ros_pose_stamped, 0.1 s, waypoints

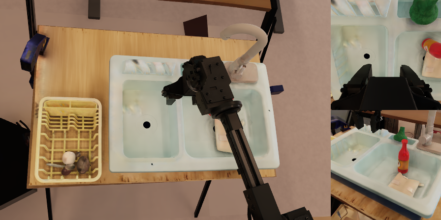R 337 60 155, 0 -1 -100, -3 -100 1, 44. Camera 136 258 780, 26 -24 -93, -9 -97 22
pose: {position: {x: 0.3365, y: 0.0598, z: 0.1548}, orientation: {x: 1.000, y: -0.017, z: 0.000, w: 0.005}}
gripper: {position: 0.0435}

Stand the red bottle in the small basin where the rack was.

pose: {position: {x: 0.3374, y: 0.0235, z: 0.1643}, orientation: {x: 1.000, y: -0.019, z: 0.007, w: -0.005}}
gripper: {position: 0.0436}
